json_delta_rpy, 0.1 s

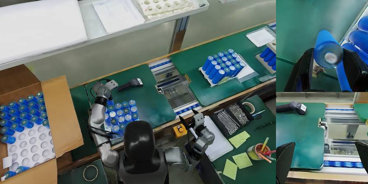R 238 -275 156, 88 38 -28, 38 -92 -3, 82. L 384 174 139, 15 -15 -98, -77 -64 -2, 38. Camera -89 18 1059, 48 -2 -88, -7 -100 -1

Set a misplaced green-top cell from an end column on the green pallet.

{"left": {"rotation": {"roll": 0.2, "pitch": 0.3, "yaw": -0.3}, "grip": 0.61}}
